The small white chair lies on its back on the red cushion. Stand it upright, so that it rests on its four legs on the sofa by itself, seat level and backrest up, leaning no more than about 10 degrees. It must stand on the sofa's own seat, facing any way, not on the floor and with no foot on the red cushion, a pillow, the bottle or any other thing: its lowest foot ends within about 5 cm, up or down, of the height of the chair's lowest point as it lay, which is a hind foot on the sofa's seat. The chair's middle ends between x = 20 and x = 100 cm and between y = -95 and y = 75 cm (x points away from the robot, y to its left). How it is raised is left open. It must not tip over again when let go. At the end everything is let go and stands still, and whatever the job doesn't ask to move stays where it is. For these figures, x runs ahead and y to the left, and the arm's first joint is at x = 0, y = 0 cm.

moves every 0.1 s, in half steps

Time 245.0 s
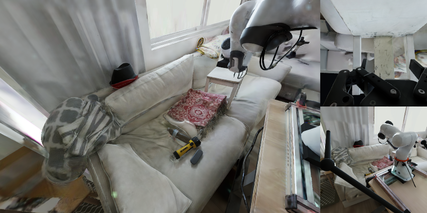C543 R642601486555556562423504564088e580511353

R506482479
R505484481
R504488482
R504494489
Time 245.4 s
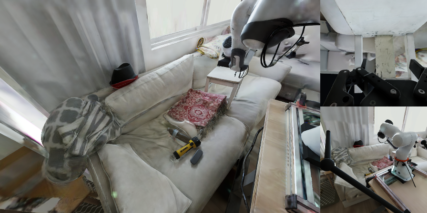C543 R642599484554557562423503564088e579509352

R503498492
R503502497
R503502497
hold
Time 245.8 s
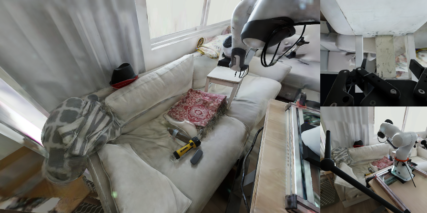C543 R642599483555557562424503565088e579508352

hold
hold
hold
hold
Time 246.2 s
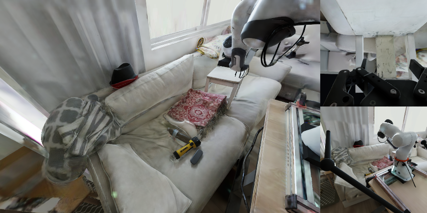C543 R643599483555557561424503565088e579508352

hold
hold
hold
hold
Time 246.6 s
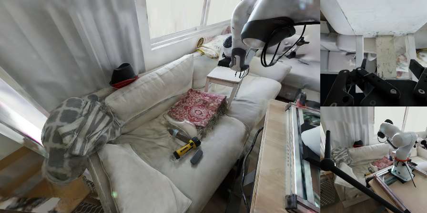C543 R643599483555557561424504565088e579508352

hold
hold
hold
hold
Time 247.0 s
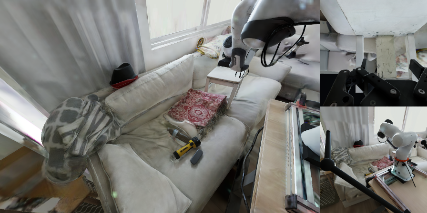C543 R643599483555557561424504564088e579508352

done
